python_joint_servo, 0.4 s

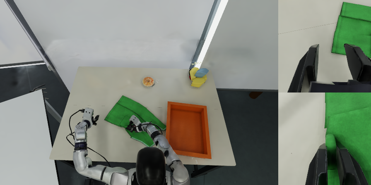R joints -80 7 61 79 58 18 42, 343 148 23, 14 84 -53, 86 -37 -36, 12. L joints -36 84 -10 20 -61 45 -33, 365 348 153, 79 -20 -58, -24 -97 1, 35. Camera -82 47 1122, 55 2 -84, 5 -100 0
right.servo_j([-1.400, 0.127, 1.058, 1.380, 1.018, 0.313, 0.727])
right.gripper.move(0.012)
left.servo_j([-0.631, 1.465, -0.183, 0.357, -1.071, 0.793, -0.575])
left.gripper.move(0.035)

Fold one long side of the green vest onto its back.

right.servo_j([-1.425, 0.134, 1.144, 1.422, 1.105, 0.287, 0.738])
right.gripper.move(0.000)
left.gripper.move(0.036)
